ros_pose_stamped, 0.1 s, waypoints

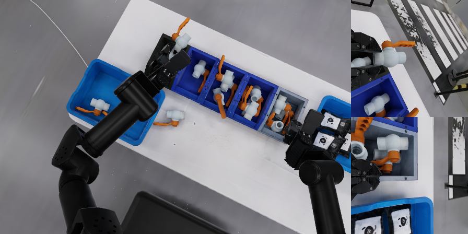R 621 -171 70, 58 1 -82, 2 -100 0, 3. L 649 344 157, 79 7 -61, -25 -87 -42, 29. Camera 210 125 1410, 17 8 -98, 45 -89 0
right_pose: {position: {x: 0.6206, y: -0.1710, z: 0.0699}, orientation: {x: -0.953, y: -0.009, z: -0.302, w: 0.003}}
right_gripper: {position: 0.0028}
left_pose: {position: {x: 0.6489, y: 0.3439, z: 0.1566}, orientation: {x: -0.872, y: 0.208, z: -0.420, w: 0.139}}
left_gripper: {position: 0.0291}

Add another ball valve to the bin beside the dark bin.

right_pose: {position: {x: 0.6193, y: -0.1713, z: 0.0680}, orientation: {x: -0.953, y: -0.009, z: -0.302, w: 0.002}}
right_gripper: {position: 0.0000}
left_pose: {position: {x: 0.6326, y: 0.2941, z: 0.1169}, orientation: {x: -0.854, y: 0.222, z: -0.445, w: 0.154}}
left_gripper: {position: 0.0000}
